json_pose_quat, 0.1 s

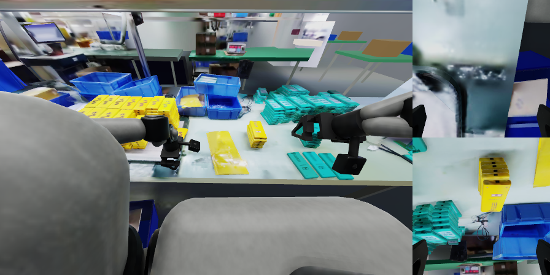R 326 -265 271, 58 0 -82, 5 100 4, 89. L 357 192 90, 2 2 -100, -100 -2 -2, 89. Base. Camera 67 60 519, 70 -1 -71, -1 -100 0
{"right": {"position": [0.326, -0.265, 0.271], "rotation": [0.303, 0.030, 0.953, 0.012], "gripper": 0.089}, "left": {"position": [0.357, 0.192, 0.090], "rotation": [0.014, -0.713, 0.702, 0.000], "gripper": 0.089}, "base": [0.000, 0.000, 0.000]}

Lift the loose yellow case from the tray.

{"right": {"position": [0.326, -0.265, 0.270]}, "left": {"rotation": [0.014, -0.713, 0.701, 0.000]}, "base": [0.008, -0.001, 0.000]}
